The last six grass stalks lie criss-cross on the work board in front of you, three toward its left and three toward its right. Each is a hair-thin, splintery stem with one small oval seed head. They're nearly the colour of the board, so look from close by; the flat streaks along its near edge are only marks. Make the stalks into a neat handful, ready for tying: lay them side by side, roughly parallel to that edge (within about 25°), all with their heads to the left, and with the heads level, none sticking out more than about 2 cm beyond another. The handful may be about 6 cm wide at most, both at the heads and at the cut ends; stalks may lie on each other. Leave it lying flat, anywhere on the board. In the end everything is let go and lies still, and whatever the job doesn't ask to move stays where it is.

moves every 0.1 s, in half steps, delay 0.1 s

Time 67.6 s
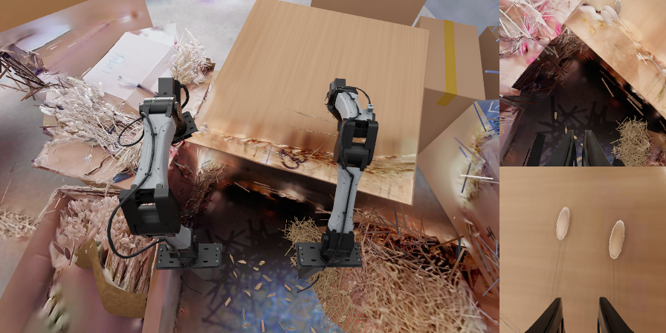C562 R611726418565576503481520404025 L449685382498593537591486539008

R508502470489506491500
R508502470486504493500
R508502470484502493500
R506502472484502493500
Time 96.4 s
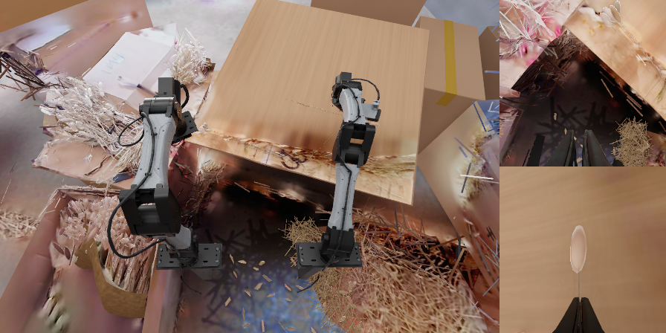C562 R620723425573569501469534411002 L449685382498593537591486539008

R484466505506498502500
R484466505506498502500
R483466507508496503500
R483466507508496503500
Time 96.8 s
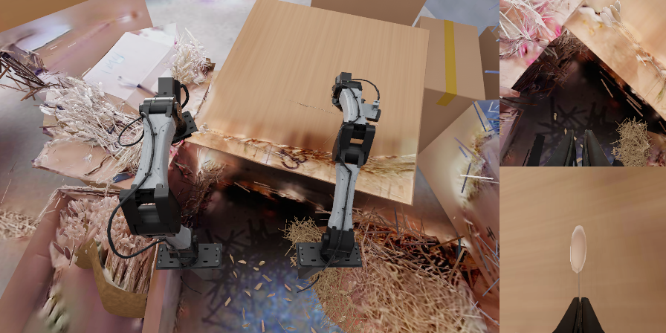C562 R620724425572569501469534411002 L449685382498593537591486539008

R483466509508498503500
R483460511510498503500
R485458513510498503500
R483466509508496503500
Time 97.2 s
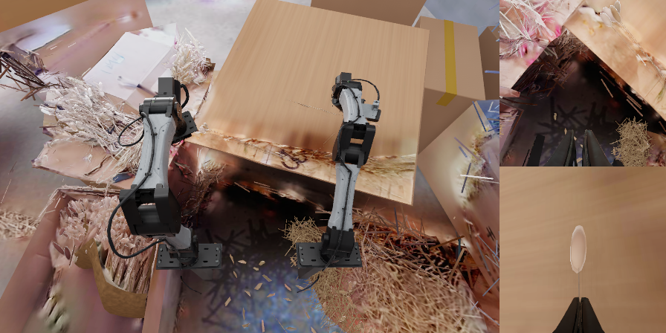C562 R620723424572569501469534411002 L449685382498593537591486539008

R483466509508496503500
R483470507508498503500
R483466509510498503500
R483464511510498503500
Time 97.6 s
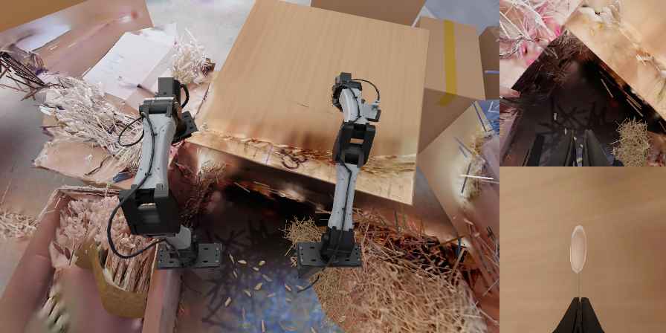C562 R620724424572569500469533411002 L449685382498593537591486539008

R483464511508496503500
R483464511508496503500
R483464511510498503500
R483464511510498503500
R483464511510498503500
R483464511508496503500
R467464510508488503500
R449464508506478504500
R415462510506458504500
R390452524510440505500
R363448533510422507500
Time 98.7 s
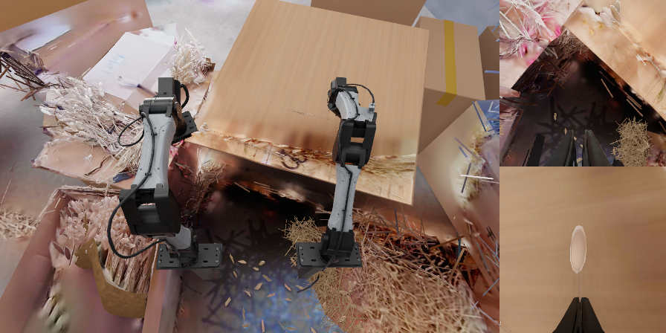C562 R612726419571570505481526405002 L449685382498593537591486539008

R346448545512410507500
R338454547512404507500
R334458545510400505500
R335458543508398503500
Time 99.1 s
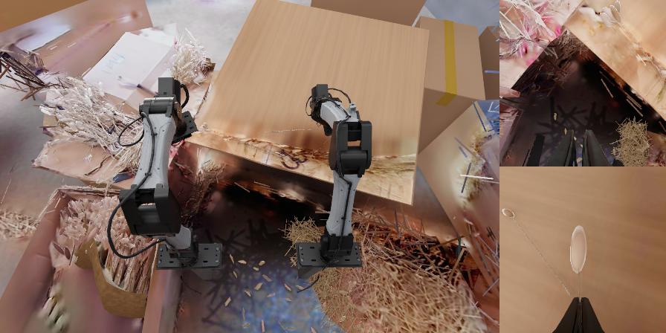C562 R589725419561573531522522405002 L449685382498593537591486539008

R333456540508398503500
R329454538508398503500
R325454534508396503500
R322454530508396503500
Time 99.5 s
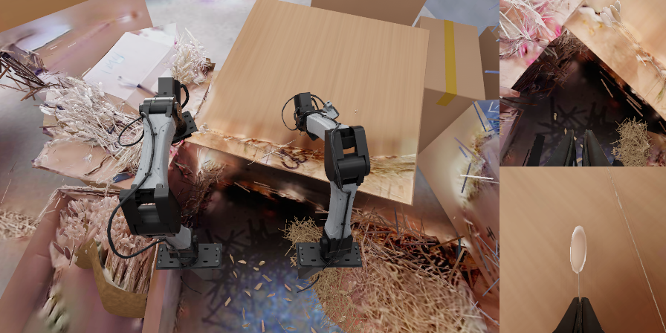C562 R566725420540575552564518425002 L449685382498593537591486539008

R320454526508396501500
R318452521510394501500
R316452515510394501500
R315452511510394501500
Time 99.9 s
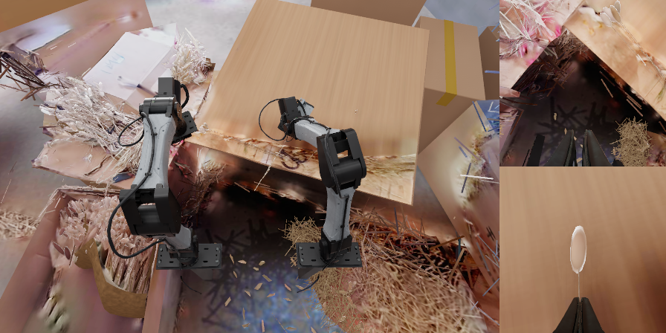C562 R542725420513577562592514463002 L449685382498593537591486539008

R313450509512392501500
R309448509514392503500
R307448511516392503500
R305462506514392503500
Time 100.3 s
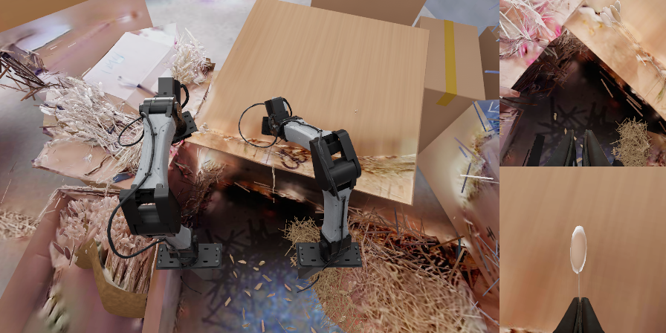C562 R518721420484577562599512510002 L449685382498593537591486539008

R308476497510390499500
R312482487508390499500
R315482477508390499500
R318486471508390499500
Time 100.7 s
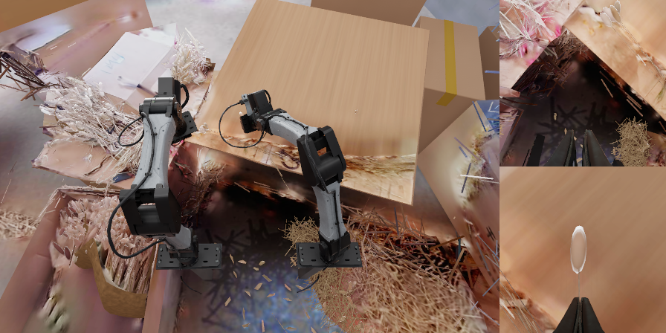C562 R493720422459576551583507555002 L449685382498593537591486539008

R318492463508390499500
R346516461504406500500
R377540455502420502500
R423554455496446502500
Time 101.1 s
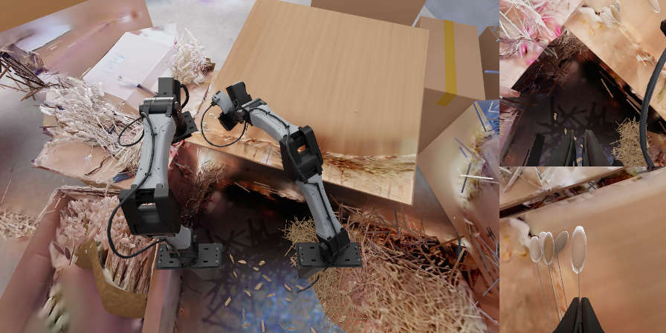C562 R470721421443575533552502586002 L449685382498593537591486539008

R450552464496464504500
R466532474497476508500
R465512484501482512500
R465504486501486512500
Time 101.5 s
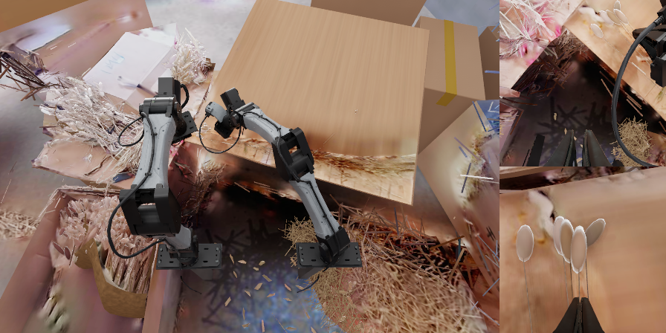C562 R468730418443578525543502590002 L449685382498593537591486539008

R465508486501488512500
R467508486499488512500
R467506486499488512500
R467502486499488512500
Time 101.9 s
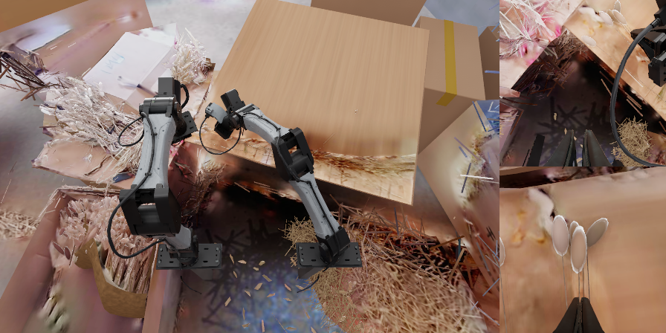C562 R467732419442578525543502590002 L449685382498593537591486539008

R467498486501488512500
R467498486499488512500
R467498484499488512500
R467496484499488512500
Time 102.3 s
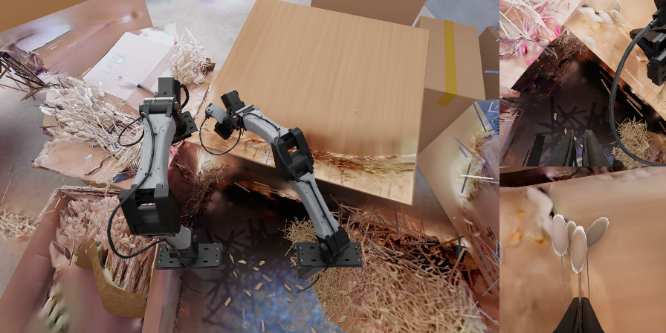C562 R467732419442577525543502590002 L449685382498593537591486539008

R467496484499488510500
R467496484499488510500
R467496486499488512500
R467496484499488512500
R467496484499488512500
R467496484499488510500
R467496484499488510500
R469496486499488510500
R467496484499488510500
R467496484499488512500
R467496484499488512500
R467496484499488512500
R469496484499488510500
R469496484499488510500
